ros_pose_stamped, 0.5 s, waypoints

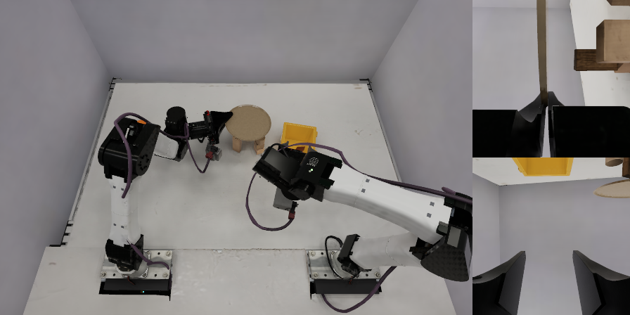R 268 -156 244, 69 -21 -69, 26 97 -3, 56. L 465 39 132, 23 -97 -4, -4 3 -100, 5. Camera -115 15 870, 49 0 -87, 0 -100 0
right_pose: {position: {x: 0.2678, y: -0.1565, z: 0.2440}, orientation: {x: 0.112, y: 0.914, z: -0.066, w: 0.385}}
right_gripper: {position: 0.0556}
left_pose: {position: {x: 0.4648, y: 0.0393, z: 0.1325}, orientation: {x: -0.093, y: 0.715, z: -0.689, w: 0.071}}
left_gripper: {position: 0.0046}

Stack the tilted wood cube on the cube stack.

right_pose: {position: {x: 0.2678, y: -0.1565, z: 0.2440}, orientation: {x: 0.113, y: 0.914, z: -0.065, w: 0.383}}
right_gripper: {position: 0.0563}
left_pose: {position: {x: 0.4608, y: 0.0333, z: 0.1065}, orientation: {x: -0.089, y: 0.720, z: -0.685, w: 0.057}}
left_gripper: {position: 0.0000}
